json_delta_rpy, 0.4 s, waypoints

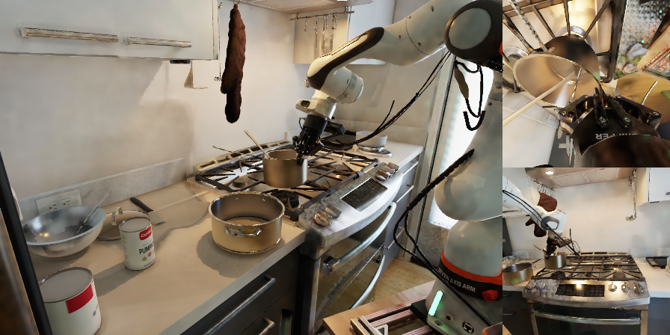R 480 197 172, -14 45 -88, -96 -29 1, 7. Camera -367 687 481, 89 -33 -33, -34 -94 1

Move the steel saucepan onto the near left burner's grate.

{"arm": {"position": {"x": -4.6, "y": 0.8, "z": 25.4}, "rotation": {"roll": 2.6, "pitch": -3.1, "yaw": -0.1}, "grip": 0.00}}
